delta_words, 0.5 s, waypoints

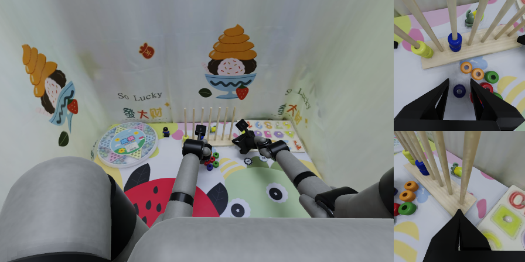R 177 651 552, -57 60 56, 70 0 72, 0. L 10 641 479, 10 82 56, 98 0 -18, 45. Base. Camera 674, 0 72 69, 100 0 0

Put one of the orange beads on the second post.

R right 1 down 3 near 2 tipnear 1 L left 2 down 7 away 4 tipaway 1 tipleft 1 open 1 B500500500
